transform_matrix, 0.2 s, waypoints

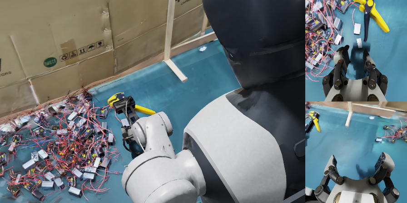R 355 -349 169, 78 21 -60, 25 -97 -1, 121. L 404 109 71, 58 -1 -81, -1 -100 0, 38. Camera -280 410 1171, 55 -30 -78, -48 -88 0
right matrix: 0.578 0.254 0.775 0.355 0.147 -0.967 0.207 -0.349 0.802 -0.006 -0.597 0.169; gripper: 0.121
left matrix: 0.812 -0.014 0.584 0.404 -0.010 -1.000 -0.011 0.109 0.584 0.004 -0.812 0.071; gripper: 0.038

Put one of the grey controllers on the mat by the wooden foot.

left matrix: 0.816 -0.008 0.578 0.403 -0.006 -1.000 -0.005 0.101 0.578 0.001 -0.816 0.067; gripper: 0.037
